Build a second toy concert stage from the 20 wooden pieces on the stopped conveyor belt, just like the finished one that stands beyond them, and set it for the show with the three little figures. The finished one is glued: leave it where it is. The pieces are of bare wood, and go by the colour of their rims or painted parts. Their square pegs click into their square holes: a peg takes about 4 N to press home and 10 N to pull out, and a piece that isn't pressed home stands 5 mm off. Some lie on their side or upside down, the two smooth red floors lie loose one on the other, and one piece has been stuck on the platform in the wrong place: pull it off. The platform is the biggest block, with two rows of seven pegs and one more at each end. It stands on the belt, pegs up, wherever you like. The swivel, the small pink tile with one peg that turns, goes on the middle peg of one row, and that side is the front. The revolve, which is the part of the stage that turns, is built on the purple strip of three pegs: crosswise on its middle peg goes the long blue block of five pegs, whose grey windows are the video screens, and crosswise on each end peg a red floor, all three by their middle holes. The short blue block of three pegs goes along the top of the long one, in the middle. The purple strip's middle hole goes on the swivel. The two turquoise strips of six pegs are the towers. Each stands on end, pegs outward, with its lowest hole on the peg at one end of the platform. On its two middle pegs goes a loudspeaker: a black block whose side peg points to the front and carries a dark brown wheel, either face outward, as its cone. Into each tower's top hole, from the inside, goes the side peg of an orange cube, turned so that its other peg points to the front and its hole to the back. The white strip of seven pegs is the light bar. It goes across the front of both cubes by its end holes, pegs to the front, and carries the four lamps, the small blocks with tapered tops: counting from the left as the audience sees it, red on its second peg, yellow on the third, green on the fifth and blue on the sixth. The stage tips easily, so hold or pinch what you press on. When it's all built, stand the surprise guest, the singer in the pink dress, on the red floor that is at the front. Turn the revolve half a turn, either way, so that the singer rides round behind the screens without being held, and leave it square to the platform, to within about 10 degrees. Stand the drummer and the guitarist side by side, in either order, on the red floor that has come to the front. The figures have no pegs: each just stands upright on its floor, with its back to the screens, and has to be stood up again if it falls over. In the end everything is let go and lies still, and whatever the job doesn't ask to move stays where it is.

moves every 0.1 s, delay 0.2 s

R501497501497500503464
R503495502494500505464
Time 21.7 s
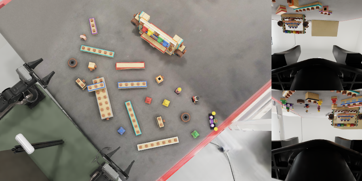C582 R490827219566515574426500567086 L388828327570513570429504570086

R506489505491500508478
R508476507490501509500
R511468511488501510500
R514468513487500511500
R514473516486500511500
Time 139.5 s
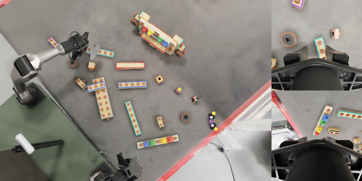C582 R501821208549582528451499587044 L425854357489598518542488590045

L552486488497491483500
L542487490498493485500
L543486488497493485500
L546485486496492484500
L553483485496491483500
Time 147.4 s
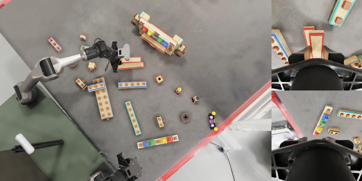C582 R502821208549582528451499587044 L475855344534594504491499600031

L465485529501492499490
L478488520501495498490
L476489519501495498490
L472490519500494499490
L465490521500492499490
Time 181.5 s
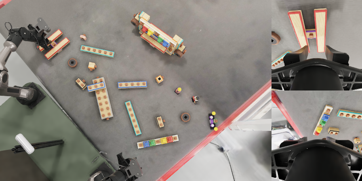C582 R502821208549582528451499587044 L379850369526594523437499577045

L531491508501505498500
L532492506501505498500
L537491505501505498500
L545489505501506498500
L533490504501504498500
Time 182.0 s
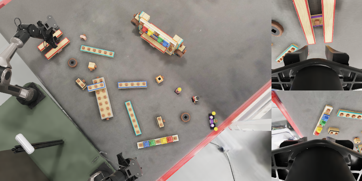C582 R502821208549582528451499587044 L393848372530593521443500582045

L532490502501504498500
L536490501502505498500
L544488500502506498500
L533490500502504498500
L533490498502504498500
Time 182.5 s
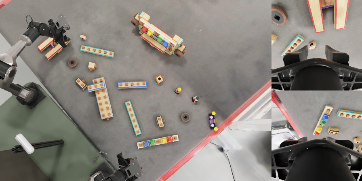C582 R502821208549582528451499587044 L408846372532593518450500586045

L537489496502504498500
L545487495503505497500
L533488497503504497500
L533489495503504497500
L537488493503504497500
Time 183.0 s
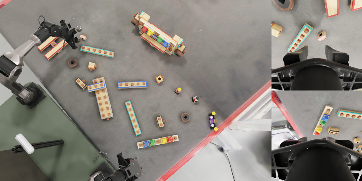C582 R502821208549582528451499587044 L421845369535592516456501590045

L544487490503505497500
L533487493503504497500
L532487491503504497500
L535487489503504496500
L542487485503505496500
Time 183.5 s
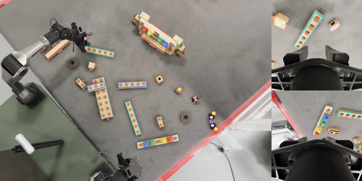C582 R502821208549582528451499587044 L434845365536592514461501592045

L532487489503504496500
L531486488504504496500
L534486485504504496500
L539485482504504495500
L531485487504503495500
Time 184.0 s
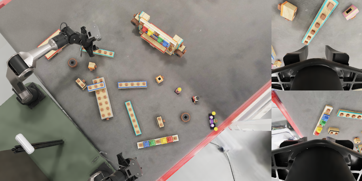C582 R502821208549582528451499587044 L446846359538592512467501594045

L531485486504504495500
L534484483504504494500
L538483480504504494500
L530483484504503494500
L530483483504504494500
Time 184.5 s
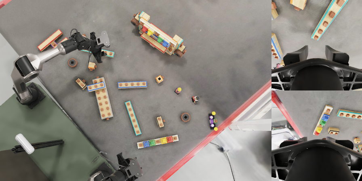C582 R502821208549582528451499587044 L458847350539592510473501596045

L532483480504504493500
L536482476504504493500
L529481482504503493500
L529480481504503492500
L531481477504504492500
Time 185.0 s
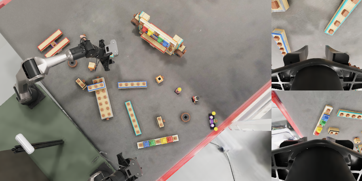C582 R502821208549582528451499587044 L468849340540591507479501598045

L535481473504505492500
L528479481504504492500
L527479479504503492500
L527479478504503492500
L527478478504503491500
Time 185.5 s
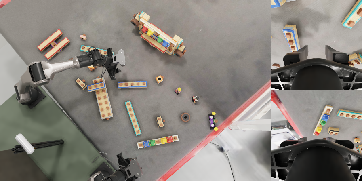C582 R502821208549582528451499587044 L476850330541591505485501599045

L525478478504503491500
L520476487504502491500
L518475491503502491500
L518475492503502491500
L518475492503501491500
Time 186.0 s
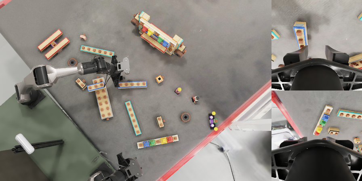C582 R502821208549582528451499587044 L481852321541591504489501599045

L517475493503501491500
L516474492503501491500
L516474493504501491500
L516473494504501491500
L516473494503501491500
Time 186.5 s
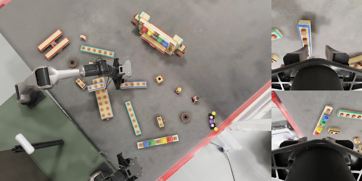C582 R502821208549582528451499587044 L483853318542591504490501599045

L515473497503501491500
L513473500503501491500
L512473501503501491500
L511472501503501491500
L511472501503501491500
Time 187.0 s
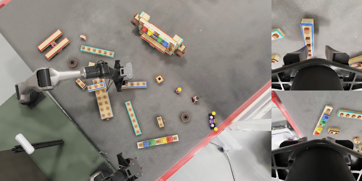C582 R502821208549582528451499587044 L484853316542591504490501600045

L511472501503501491500
L510474501503501492500
L507479501502500494500
L504488501502500496500
L501495501
hold
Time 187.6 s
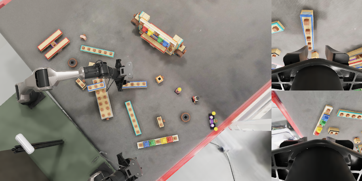C582 R502821208549582528451499587044 L487847316549587505491499600045

L499502500
L499503500
L499503500
L499503500
L499502500
L499502500
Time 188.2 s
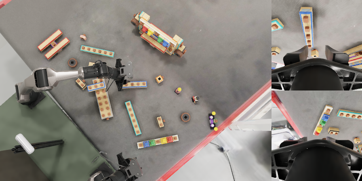C582 R502821208549582528451499587044 L488846317549587506491498600045

hold
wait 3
L504506491499501500500
L509513482499502500500
L512523480
L512530483499502501500
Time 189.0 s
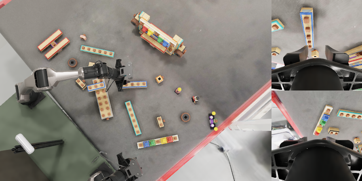C582 R502821208549582528451499587044 L488847315550587506492498600045

L510530489
L506522494
L505518499
L505516501
L505516501
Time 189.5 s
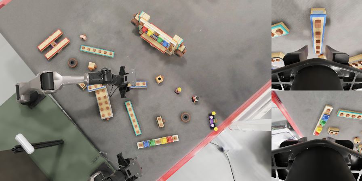C582 R502821208549582528451499587044 L492857309549587504494499600045

L504514500
L503510501
L504508501
L504508501
L504510500
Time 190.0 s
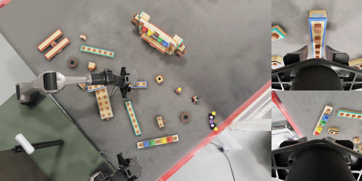C582 R502821208549582528451499587044 L493861309549587504494499600045

L504509501
L504505501
L503502501
L502500500
L502499500
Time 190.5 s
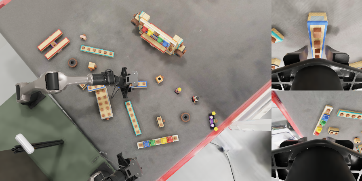C582 R502821208549582528451499587044 L493865309548587504493499600045

L503499500
L502499500
L502499500
hold
hold
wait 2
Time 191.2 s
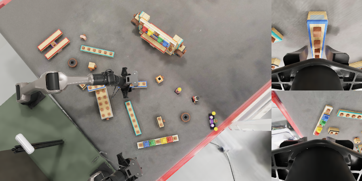C582 R502821208549582528451499587044 L494865309549587504493499600045

hold
L500500500500501500472
L499500500500501500472
L499500500500501500485
L499500500500500500487
L499501500500500500487
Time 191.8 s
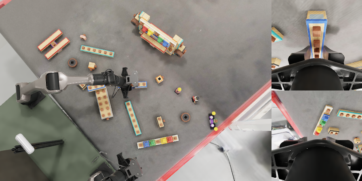C582 R502821208549582528451499587044 L494864309549587504494499600031

L499501500500500500487
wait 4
L499492500
L499483501
L494476511500499500490
L490469521500498500490
L487469534500496499490
L483474541500495499490
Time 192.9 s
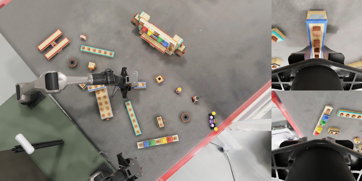C582 R502821208549582528451499587044 L493861311548588503494499600031

L480481542500495500490
L484488528500497501490
L483489526500497501490
L480489529499496500490
L476488533499496500490
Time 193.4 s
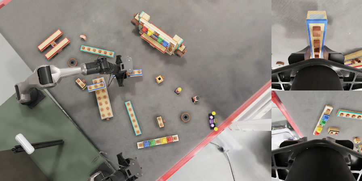C582 R502821208549582528451499587044 L486854325549587507488499599031

L482489527499496500490
L481489527500496500490
L477490527500496500490
L473490530500496500490
L480492524499497500490
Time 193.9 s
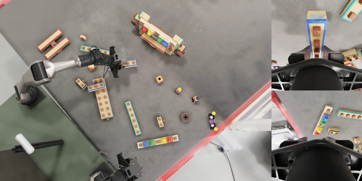C582 R502821208549582528451499587044 L478851336548587509483499599031

L479492525499496500490
L475492525499496500490
L470493527499495500490
L477494521499496500490
L476495521499496500490
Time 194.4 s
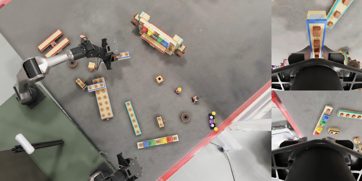C582 R502821208549582528451499587044 L468848347548587512478499597031

L473495522499496500490
L468495524499495500490
L476497519499496500490
L475498518499495500490
L471498518499495500490
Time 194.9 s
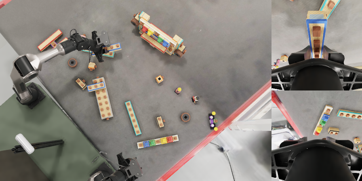C582 R502821208549582528451499587044 L456845357547587515471498596031

L466498520499494499490
L475499517499495499490
L474500516499495499490
L469501515499495500490
L464502516499494500490
